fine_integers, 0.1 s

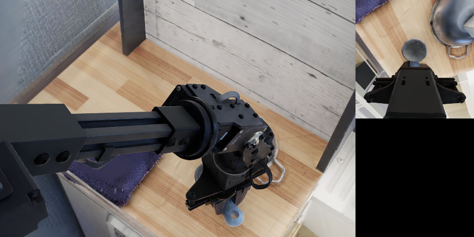R 259 -77 45, -1 1 -100, 91 -42 -1, 18. Camera 35 -177 576, 44 33 -83, 60 -80 0
25904,-7682,4542,-26334,-16872,55,1810

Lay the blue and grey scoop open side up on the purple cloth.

26145,-7736,4933,-26575,-16948,-137,788
